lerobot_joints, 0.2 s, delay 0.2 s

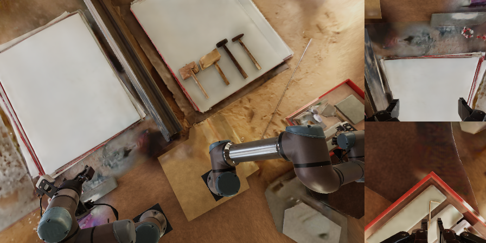R joints -24 -55 88 -122 -91 -73, -154 -886 136, -1 1 -100, 64 77 0, 16. L joints 71 -127 112 -102 -81 -15, 373 282 518, 48 1 -88, 0 100 1, 87. Camera 196 -87 1408, 16 -9 -98, -52 -86 0
{"right_j1.pos": -24.0, "right_j2.pos": -55.0, "right_j3.pos": 88.1, "right_j4.pos": -122.4, "right_j5.pos": -90.9, "right_j6.pos": -73.4, "right_grip.pos": 18, "left_j1.pos": 71.4, "left_j2.pos": -126.8, "left_j3.pos": 112.1, "left_j4.pos": -102.2, "left_j5.pos": -80.7, "left_j6.pos": -15.5, "left_grip.pos": 100}

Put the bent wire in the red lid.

{"right_j1.pos": -24.0, "right_j2.pos": -58.8, "right_j3.pos": 85.2, "right_j4.pos": -116.0, "right_j5.pos": -90.9, "right_j6.pos": -73.4, "right_grip.pos": 19, "left_j1.pos": 71.4, "left_j2.pos": -126.8, "left_j3.pos": 112.1, "left_j4.pos": -102.2, "left_j5.pos": -80.7, "left_j6.pos": -15.5, "left_grip.pos": 100}
